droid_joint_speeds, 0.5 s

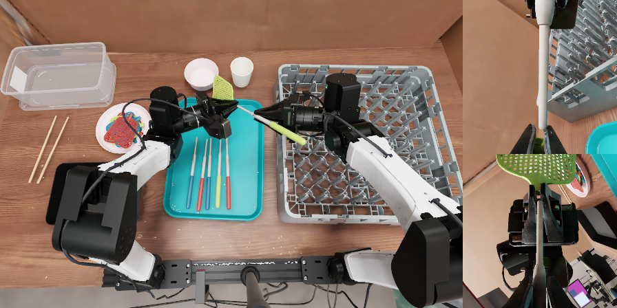R joints 9 90 58 -2 -64 93, 361 -37 247, 22 94 -24, -59 -7 -80, 8. L joints -12 105 53 38 54 69, 417 23 203, 38 -91 -13, -56 -12 -82, 8. Camera 70 35 793, 33 0 -94, -2 -100 -1

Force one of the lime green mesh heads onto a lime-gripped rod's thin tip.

[0.00, 0.00, 0.00, -0.01, 0.00, -0.09, 1.00, 0.00, 0.00, 0.00, 0.02, 0.00, 0.04, 1.00]
